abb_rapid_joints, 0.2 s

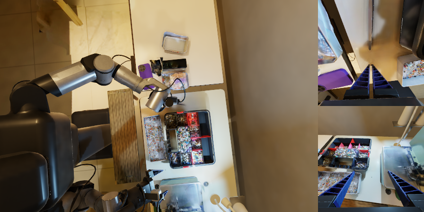R joints -10 -7 -8 -137 -14 86 -93, 438 -231 162, 80 10 -59, 11 -99 -1, 103. L joints -63 39 -52 -66 66 85 62, 438 189 15, 0 0 -100, -16 -99 0, 9. Camera 446 110 1039, 0 5 -100, 99 -10 0
T_ROB_R: MoveAbsJ [-9.6,-6.8,-7.6,-137.2,-13.8,85.9,-92.5], vmax, fine, tool0;
T_ROB_R: g_MoveTo 103.4;
T_ROB_L: MoveAbsJ [-63.2,39.0,-52.0,-65.8,65.8,85.4,62.5], vmax, fine, tool0;
T_ROB_L: g_MoveTo 9.4;

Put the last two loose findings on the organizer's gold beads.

T_ROB_L: MoveAbsJ [-64.8,41.7,-50.6,-70.4,67.6,89.3,60.5], vmax, fine, tool0;
T_ROB_L: g_MoveTo 7.0;
